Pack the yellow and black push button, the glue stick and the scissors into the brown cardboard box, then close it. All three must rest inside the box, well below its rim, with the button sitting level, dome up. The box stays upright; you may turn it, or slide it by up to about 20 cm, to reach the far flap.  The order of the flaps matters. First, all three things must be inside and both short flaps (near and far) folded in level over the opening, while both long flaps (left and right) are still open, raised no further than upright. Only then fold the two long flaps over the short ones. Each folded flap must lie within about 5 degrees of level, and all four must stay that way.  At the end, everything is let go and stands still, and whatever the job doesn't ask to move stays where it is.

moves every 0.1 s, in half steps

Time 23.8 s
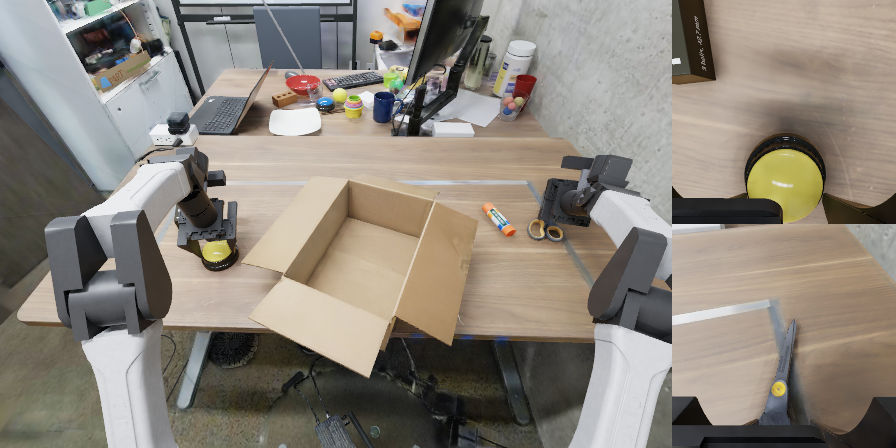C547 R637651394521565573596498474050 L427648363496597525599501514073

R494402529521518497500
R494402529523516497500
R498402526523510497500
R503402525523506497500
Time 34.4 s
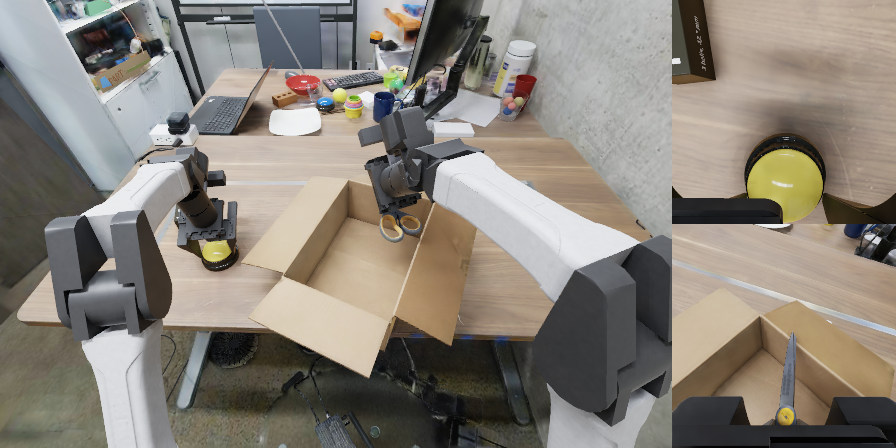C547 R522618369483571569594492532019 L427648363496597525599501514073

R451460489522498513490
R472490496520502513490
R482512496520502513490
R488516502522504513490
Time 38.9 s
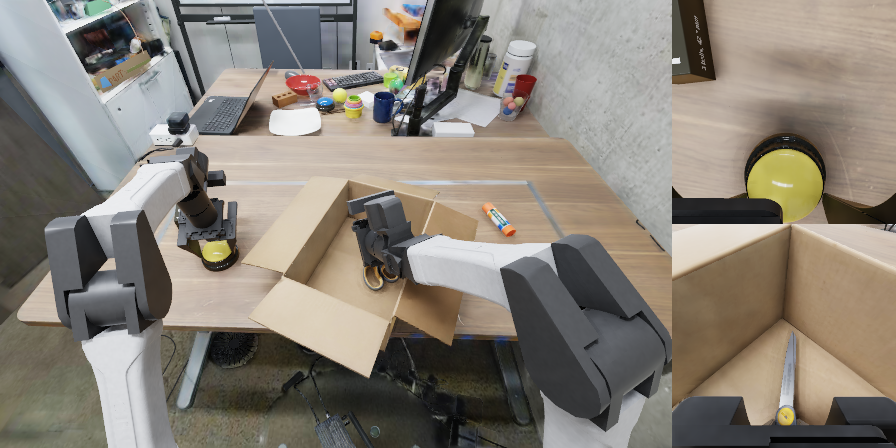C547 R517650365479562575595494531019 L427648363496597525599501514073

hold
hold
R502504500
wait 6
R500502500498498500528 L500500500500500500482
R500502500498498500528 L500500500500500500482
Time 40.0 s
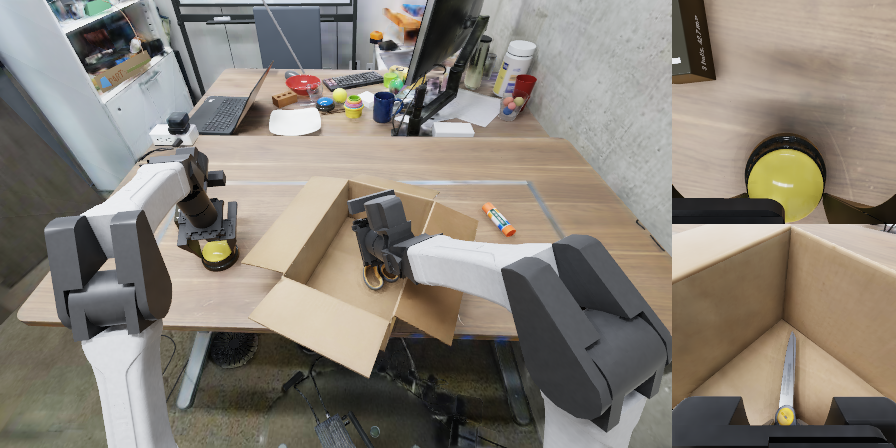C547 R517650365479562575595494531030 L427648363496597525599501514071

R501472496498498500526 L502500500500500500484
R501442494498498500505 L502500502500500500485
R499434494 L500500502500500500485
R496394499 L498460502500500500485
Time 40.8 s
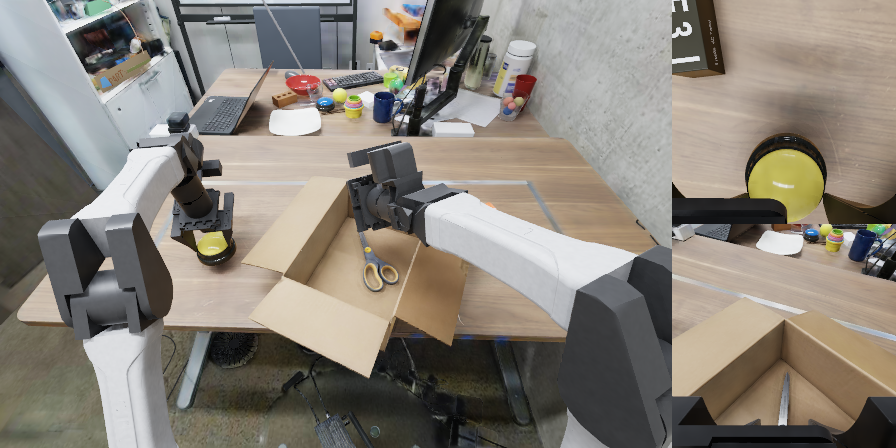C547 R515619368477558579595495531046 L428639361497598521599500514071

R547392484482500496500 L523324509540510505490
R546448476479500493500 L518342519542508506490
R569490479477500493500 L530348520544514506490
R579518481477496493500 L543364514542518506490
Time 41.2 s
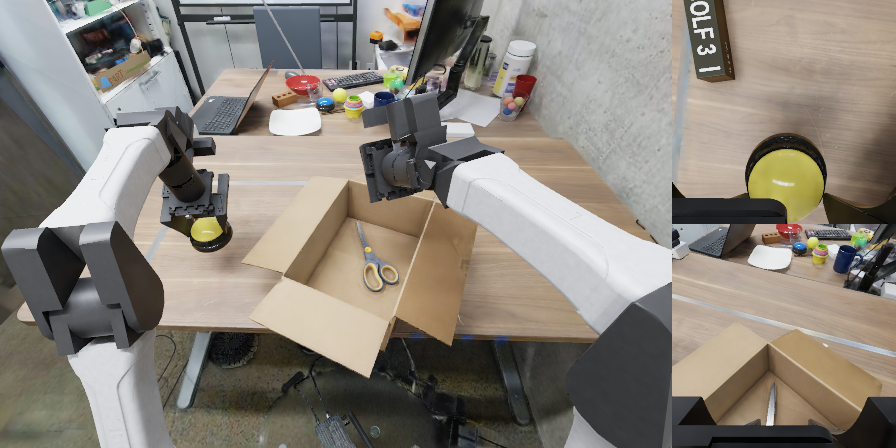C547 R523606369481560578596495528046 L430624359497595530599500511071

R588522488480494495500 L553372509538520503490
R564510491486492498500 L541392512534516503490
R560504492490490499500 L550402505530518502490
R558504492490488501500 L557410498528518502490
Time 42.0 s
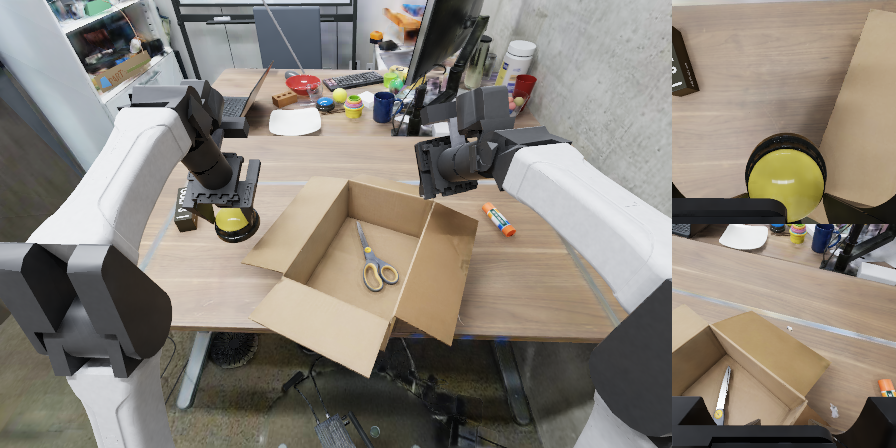C547 R547608372483565574596495526046 L448611354504594535600499493071

R569500497492488503500 L573442484518516498490
R553498497494490503500 L560442488518512498490
R559496500494490501500 L562446486518512498490
R556498504495490503500 L564448487519510496490
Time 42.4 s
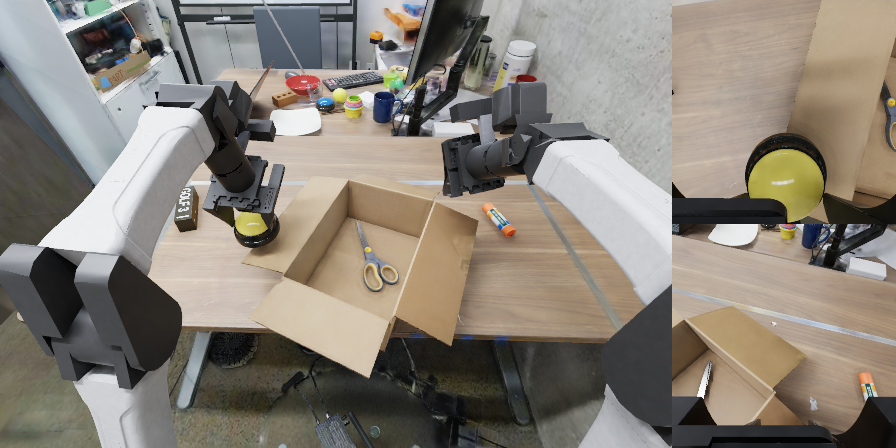C547 R559607372484566573597496526046 L459610350507594533599498483071

R566502507494488503500 L575450482519510496490
R550510507492490503500 L562450488521506497490
R555520510490492503500 L564450489521506497490
R555536512485490504500 L564450489521506497490
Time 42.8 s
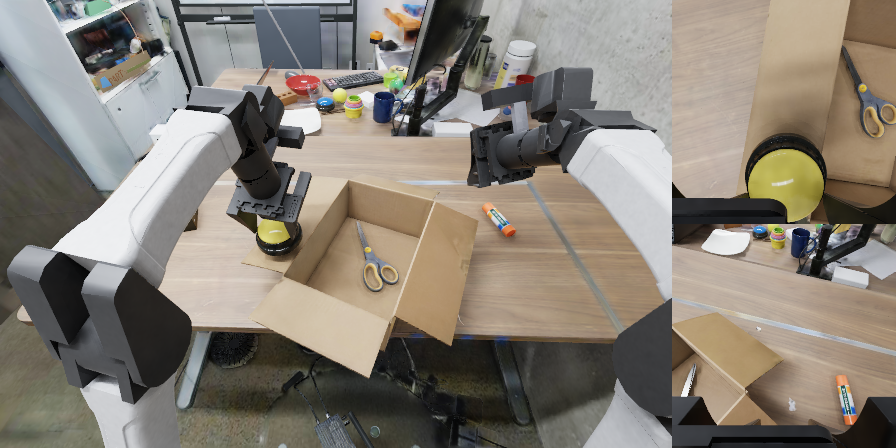C547 R570602373484564575597495525046 L470610345510595530597497475071

R567548513483490504500 L575450486521508497490
R552548507483490504500 L558452492521506495490
R556554506483492504500 L560452488521506495490
R554556507485490506500 L562452488521504495490
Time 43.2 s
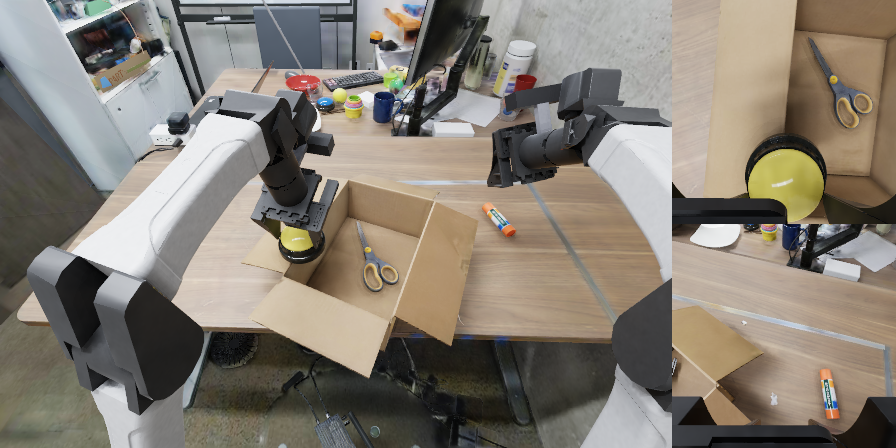C547 R581604375484566574597495525046 L481610341513595528595496468071

R565558513487490506500 L575450486521506495490
R549556509487490506500 L560450492521504495490
R550566507487492506500 L564450493519506496490
R543576510487490506500 L565450497519504496490
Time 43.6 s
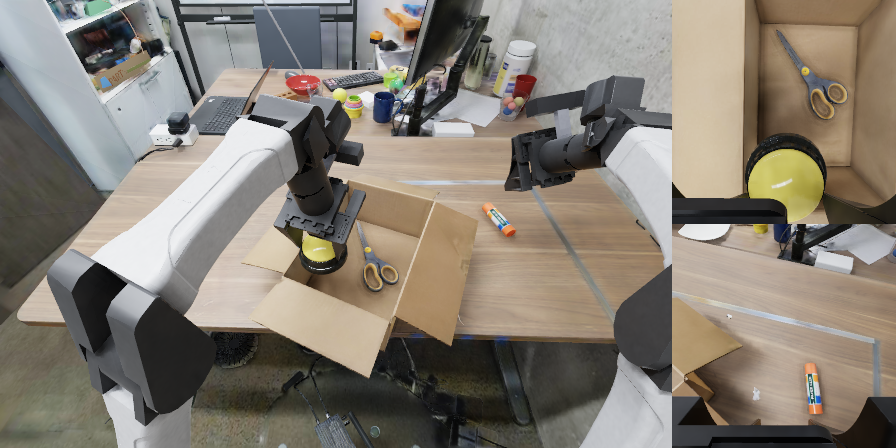C547 R591609376484567572597496525046 L491609335515595526592496461071

R551584513487490506500 L577452496516506498490
R539574513489492507500 L564466505514504498490
R541582512491492505500 L541480510512500500490
R537584513493492505500 L512482518512494500490
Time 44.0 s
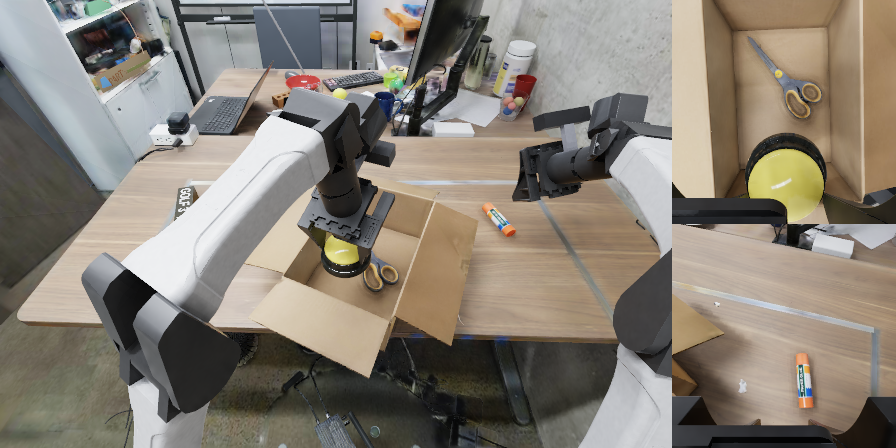C547 R599616376483570570597498526046 L500607331516595525589497455071

R534594515493492505500 L500476526514490498490
R528598514493492507500 L502472531519492496490
R525604509491494507500 L506472533519492495490
R521598509491494507500 L506476529517494494490
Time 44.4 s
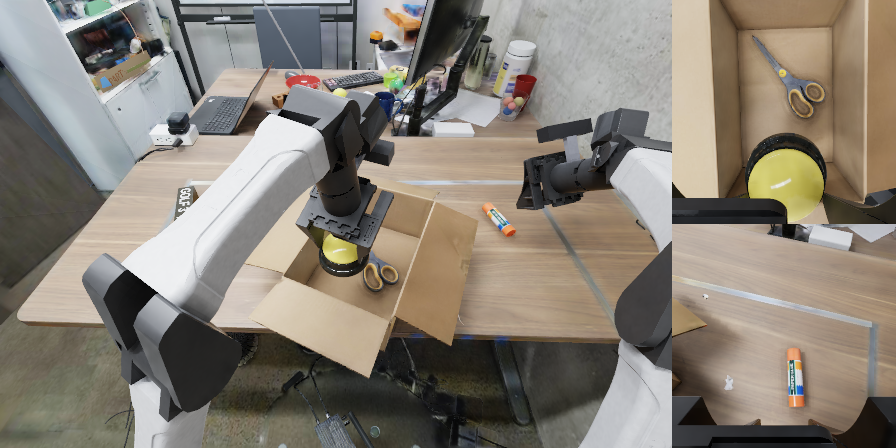C547 R604623377483570569597498526046 L500606332514595527590499457071

R519588511493494507500 L507482525515496494490
R517580510495494505500 L507488521511496495490
R513578508493494507500 L506492517509498495490
R511574506493494507500 L505492511506500497490
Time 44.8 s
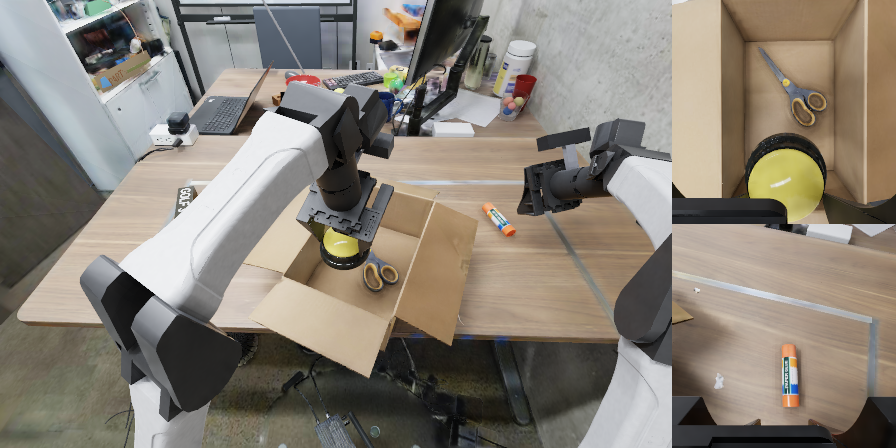C547 R606628378483570569596498526046 L500605334515594531591499458071

R509572505493494507500 L503496506
R509570505493494507500 L502496500
R508568503493494507500
R508570503493494507500 L501498496
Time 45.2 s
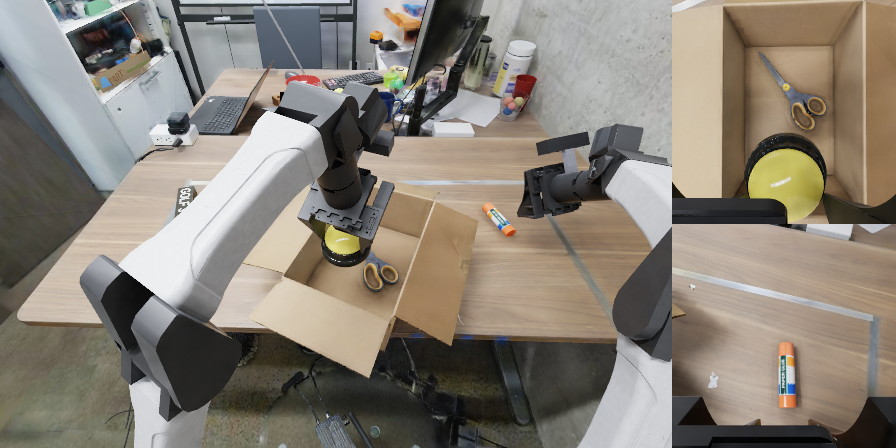C547 R608630379483571569596498527046 L501605335516593533591499458071

R506566501493496507500 L501498496
R502562500493496507500 L499498496
R500560500493496507500 L499498496
R500558500493496507500
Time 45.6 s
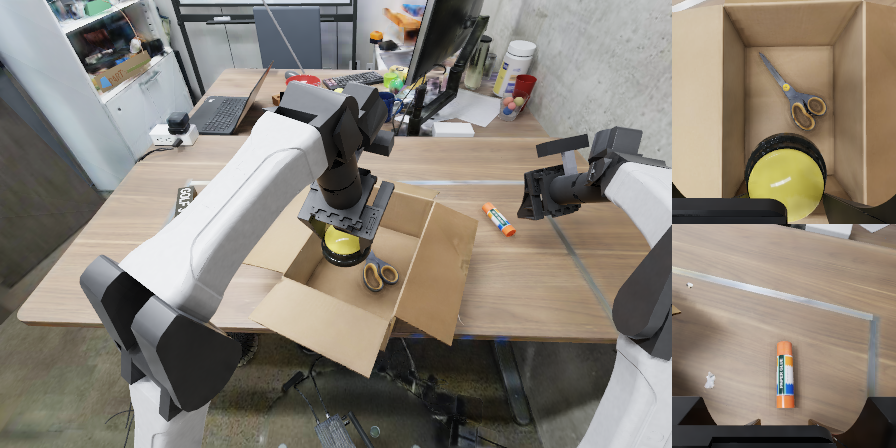C547 R608631379483570569596497527046 L501605335516593533591499458071

R500558498493496507500
R500558498493496509500
R499552496491496507500
R499536496493496505500
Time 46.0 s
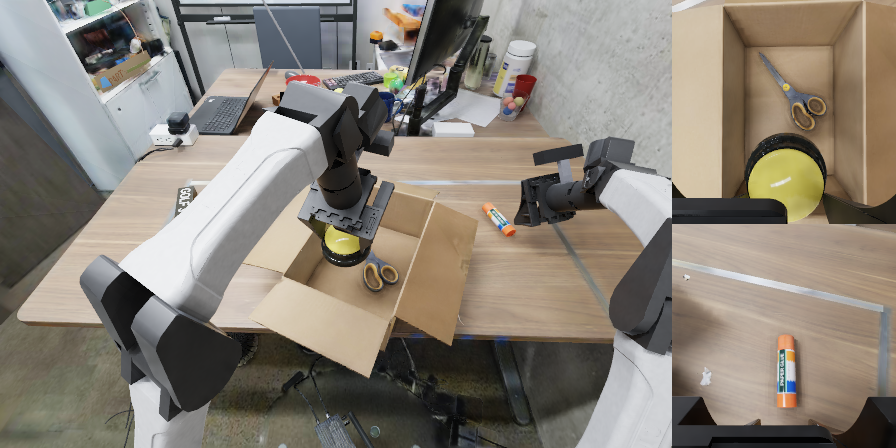C547 R608638379480572567596501528046 L501605335516593533591499458071

R498512498
R496494499
R498490500
R500492500
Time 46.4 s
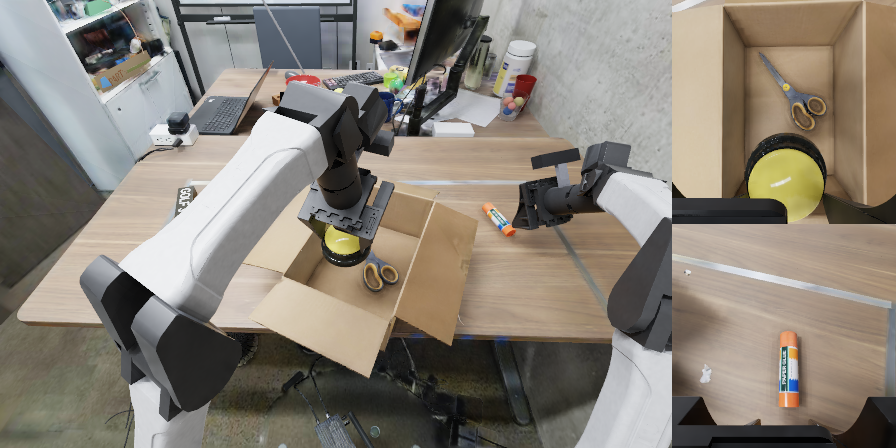C547 R608640379479572566596502529046 L501605335516593533591499458071

R500492500
R500492500
R500492500
R500492500
R500492500
R500492500
R500492500
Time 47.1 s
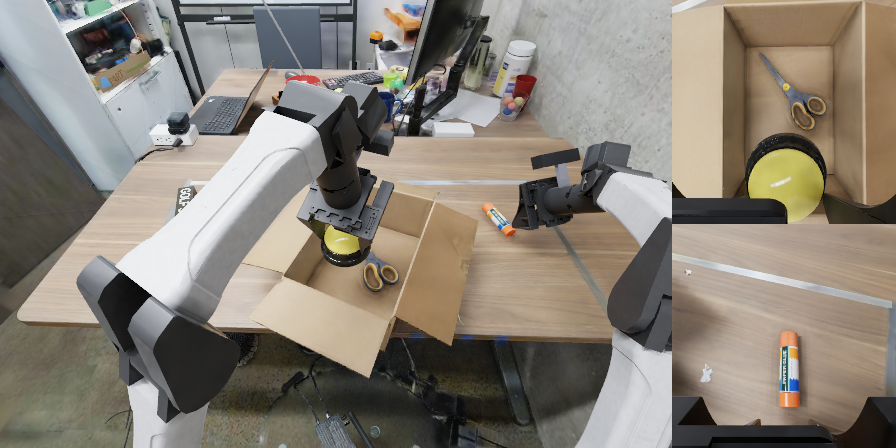C547 R608640379478572566596502529046 L500604335516593533591499458071

R500492500
R502492502
R502490502
R502490502
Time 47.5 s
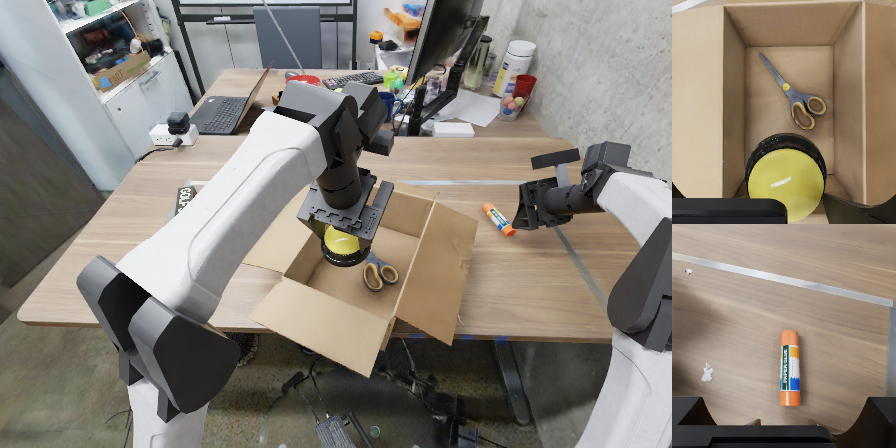C547 R608640378478572565596502529046 L500604335516593533591499458071

R502492502
R502494502
R502494502
R497506520504502501500 L500532498496500501490
R495518536506502501500 L499562496494500503490
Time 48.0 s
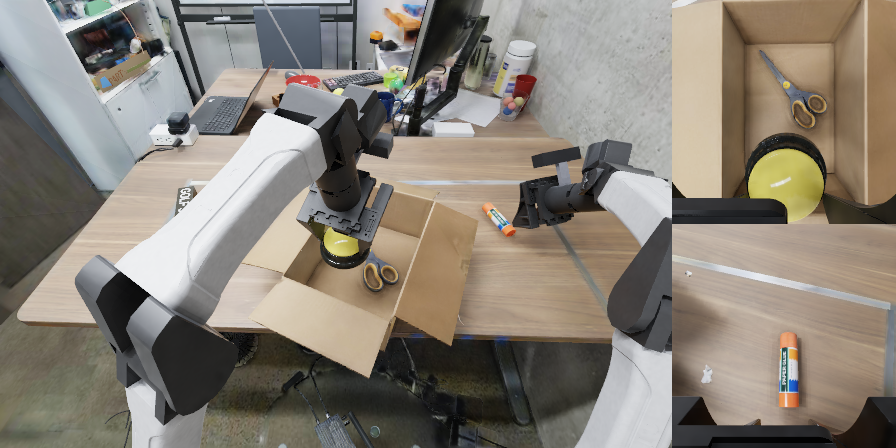C547 R608639379479572566596502529046 L500607334514594531591500458071

R491532551508502501500 L500584498492500503490
R494538546506502503500 L509558511
R489554549505502505500 L515552520505500497490
R481560554505502505500 L517554525507500495490
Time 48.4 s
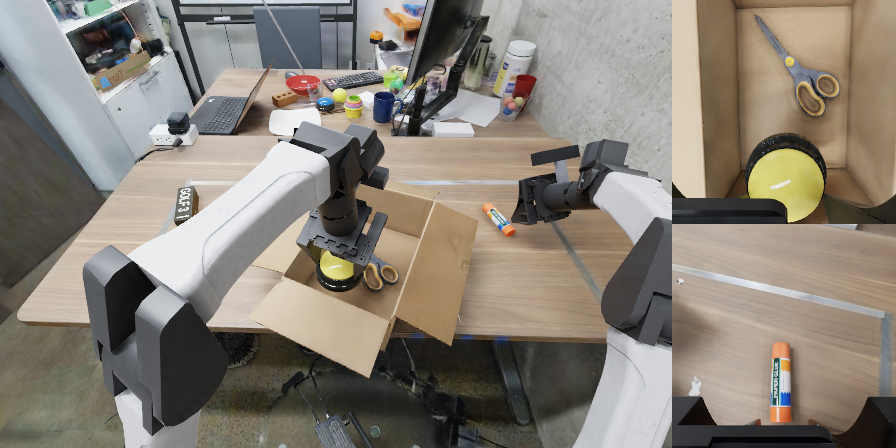C547 R609641384480570569596501528046 L498619331510596524591501458070

R479560566507502505500 L512574518504500499490
R478546556508500503500 L512554516
R481544552508502503500 L514552518505500497490
R484540546506502503500 L515550524507498495490
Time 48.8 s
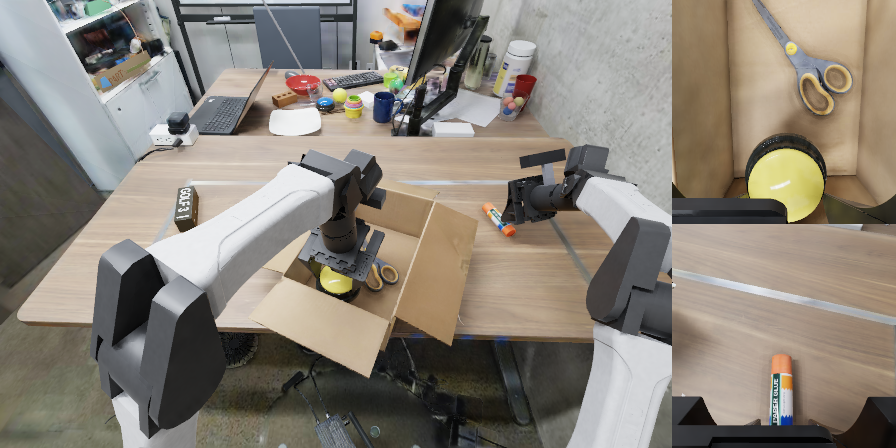C547 R607645390479568570596501528046 L498629331509597522591501458070

R487540549506502503500 L511560520505498497490
R486542541 L510552515
R483546532 L514544518505498497490
R482546526 L515538520505498495490
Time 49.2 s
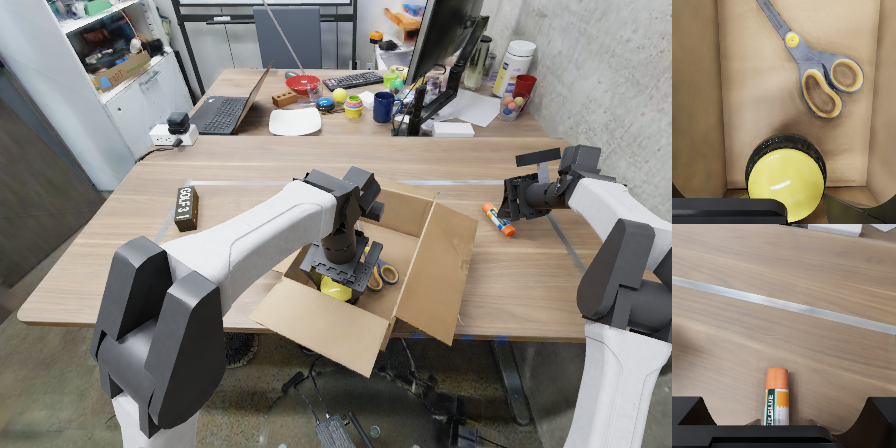C547 R607647394479566572596501528046 L498636331509597522591501458070

R484544526 L514538518505498497490
R485542522 L510538515
R487540520 L510536514
R487538518 L508530513
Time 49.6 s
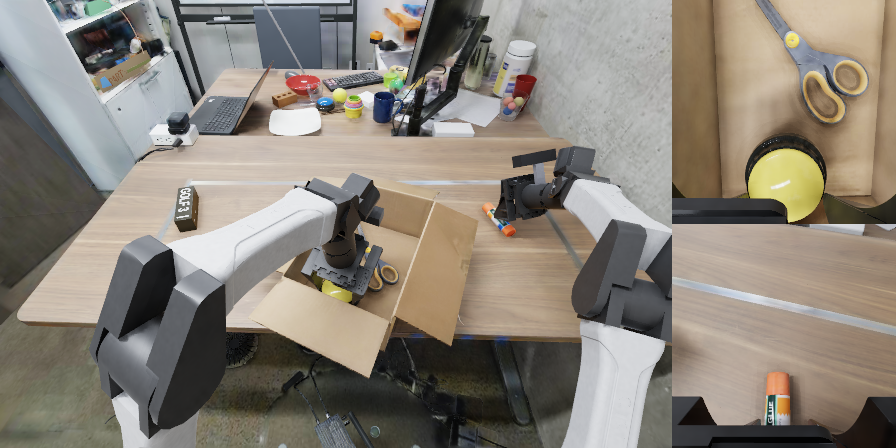C547 R606649396478566572596501528046 L498639331509597523591501458070

R490538517 L509530511
R490542515 L509532511
R488544514 L507536509
R488546513 L507532509
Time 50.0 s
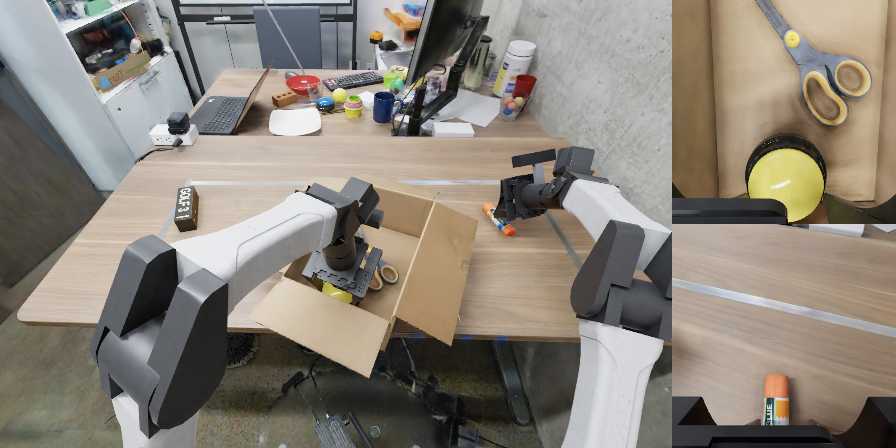C547 R606649397478565572596501528046 L498641331510597523591501458070

R488546511 L507526509
R488544511 L509522509
R487546508 L507522509
R487546508 L507522507
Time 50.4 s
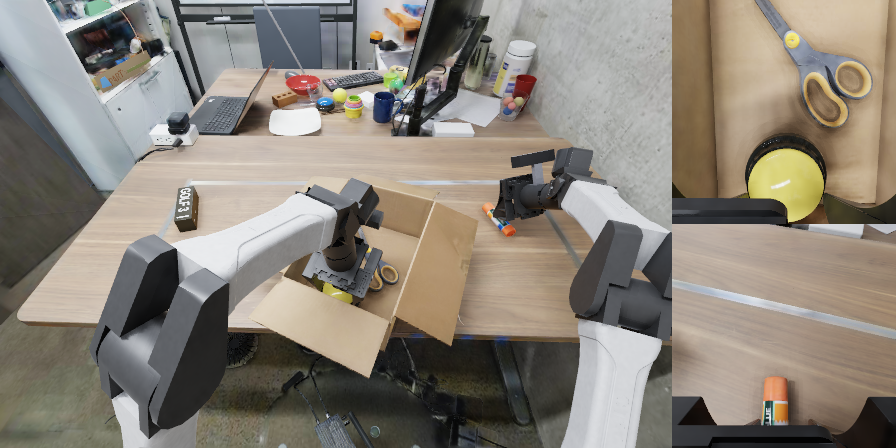C547 R606651398478565573596501528046 L498642332510597524591501458070

R489540505 L505522507
R494528501 L505522505
R500512498 L502520502
R506502499 L500518500
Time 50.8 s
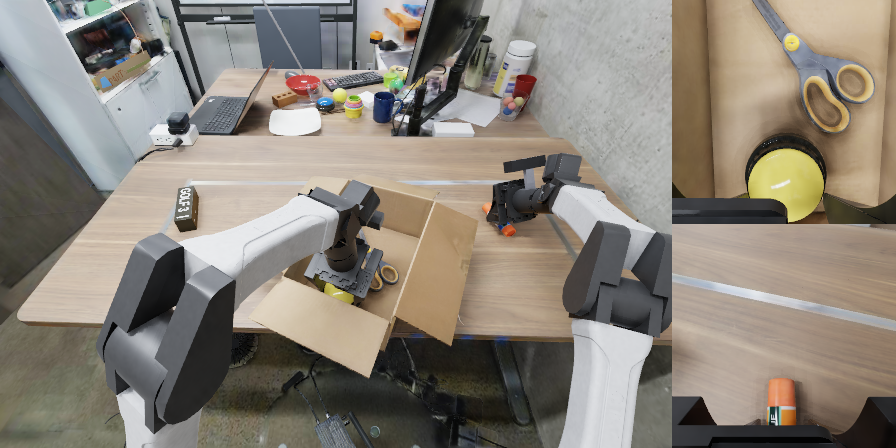C547 R604654399478566572596501528046 L499644333510597524591501458070

R505502497 L500508500
R503504494
R503504494
R503502494
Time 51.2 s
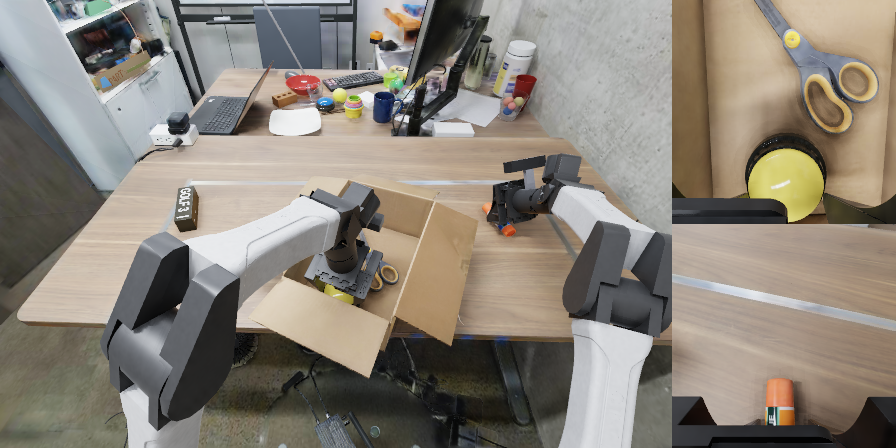C547 R605655399478566572596501528046 L499645332510597523591501458070

R503500494
R501500496
R499500496
R499500496
R499500496
R499500496500500500460 L500498500500500500514
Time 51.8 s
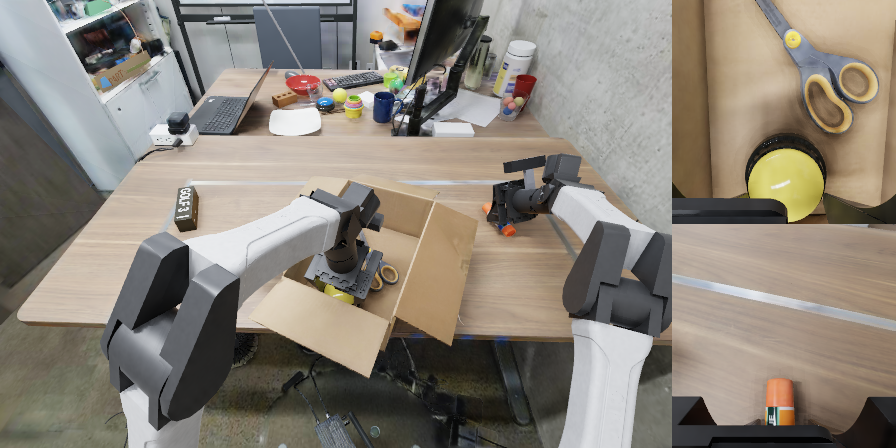C547 R605655399479565573596500527039 L499645332510597523591501459070

R499502496500500500460
R495500493498498502468 L497468495
R493502493495498503476 L495440489
R493502491495498503476 L496434487
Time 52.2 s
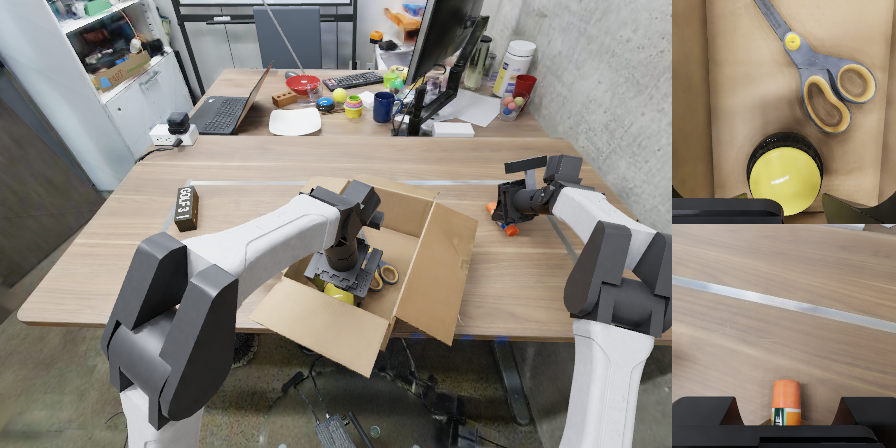C547 R606655399480565573596500527024 L499643333510597524591501459072

R493502493495498503476 L494412487501500496500
R493502493 L490398485499498496500
R493502493 L488384482497498494500
R489460492500498502490 L493374481495490481500
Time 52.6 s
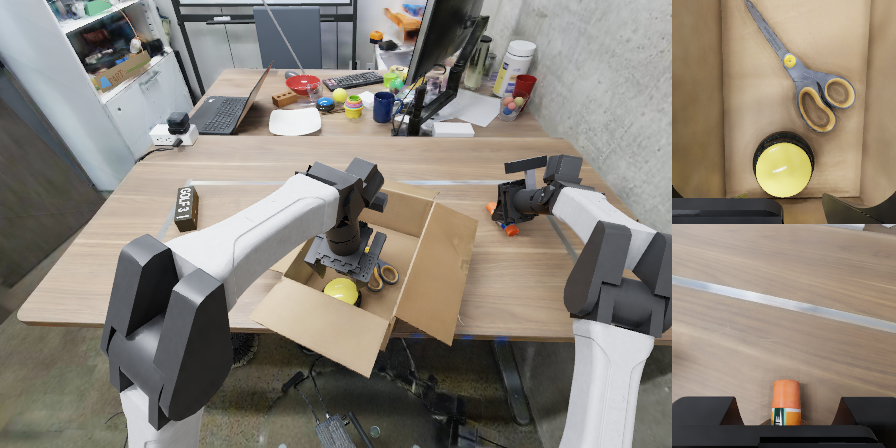C547 R606655399480565573596500527024 L501632334512596525591499460072

R485418492502498500490 L489376476490484470500
R463380487 L480384469483478463500
R443344490508498499490 L479384465481476459500
R452348510517498496490 L487410464486484468500
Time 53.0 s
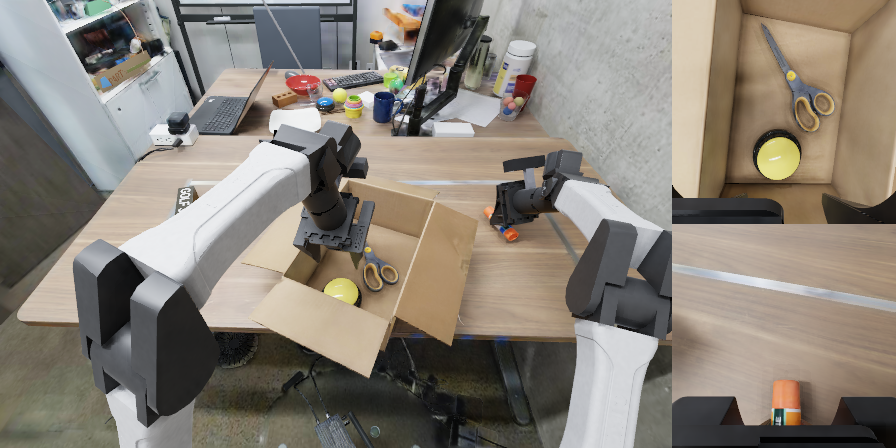C547 R600651393476571566596507528024 L498619336524594523594483471072

R472360526525500491490 L495434461491492479500
R480364530528502490490 L493446461491494479500
R481366524528504490490 L485446462491492475500
R473354521528506490490 L477440463492490471500
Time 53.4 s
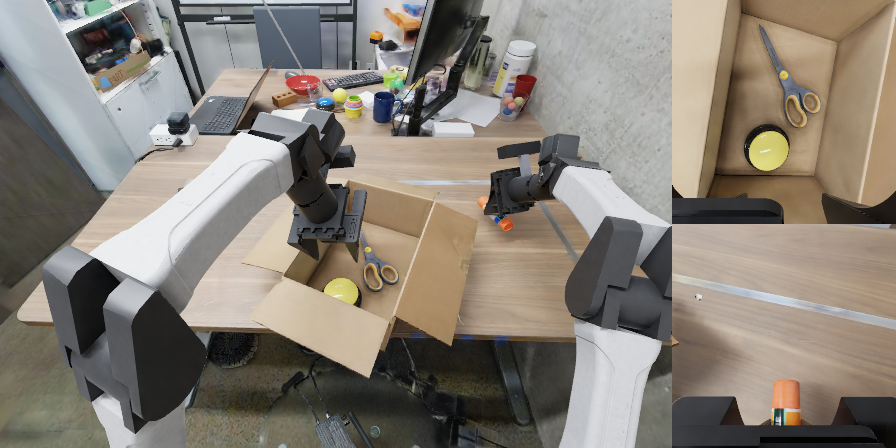C547 R594642392475570566595506530024 L498614334533592521593472477072

R479360523528504490490 L474448466493490477500
R466356524530504490490 L468458467493490477500
R463360521529504492490 L467470461491490475500
R457354516529504492490 L459476460490488470500
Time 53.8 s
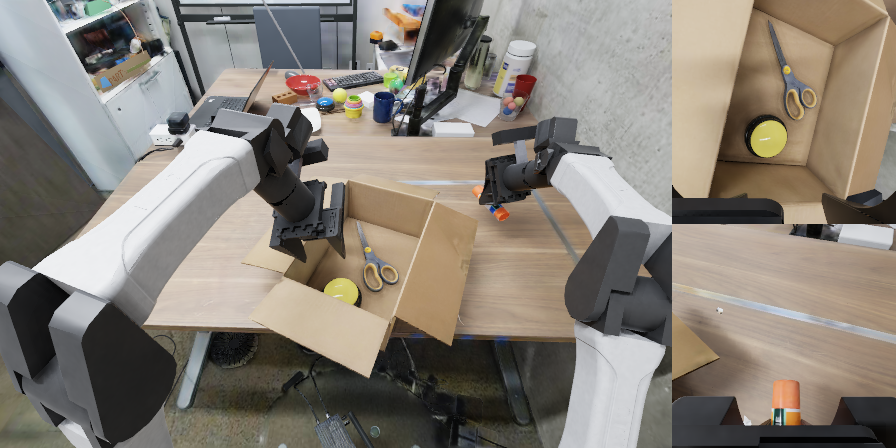C547 R587633391475569568595505531024 L492610331540589519591462485072

R471368518529506492490 L469472474495490475500
R463368517529506492490 L472468482502492472500
R456374514527506492490 L470470480504492470500
R442376508525506493490 L461476473500490468500
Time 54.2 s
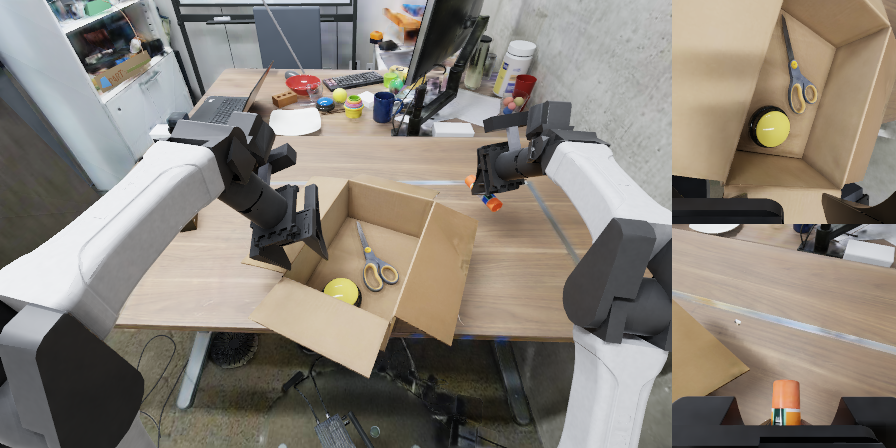C547 R579624391475568569595503531024 L485610328549585519587451495072

R456388510525504493490 L468474480504492474500
R450392509523504495490 L470474484506492473500
R447398507523506495490 L470474482506494471500
R437400503521508495490 L461478474502492468500
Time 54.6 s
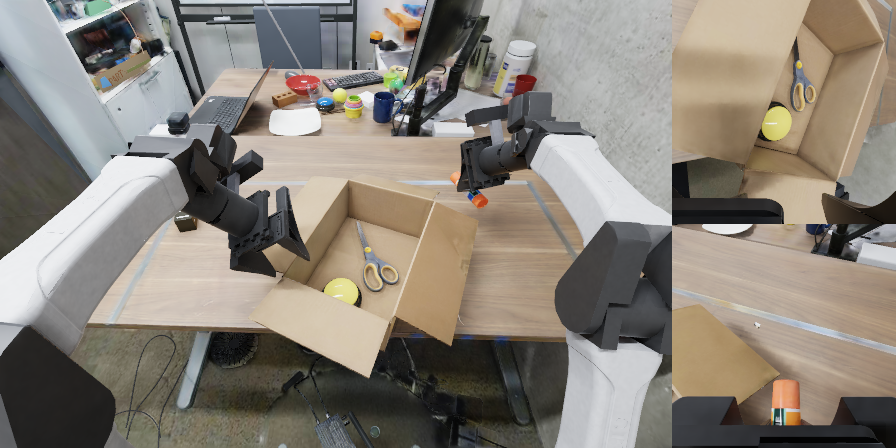C547 R569621388475569567595503532024 L478610326557580521581441504072

R450400509523508495490 L468476482505496476500
R442404508523506495490 L468478482507496477500
R440410508523508497490 L469478478507498475500
R435412505523508497490 L460480470506496471500
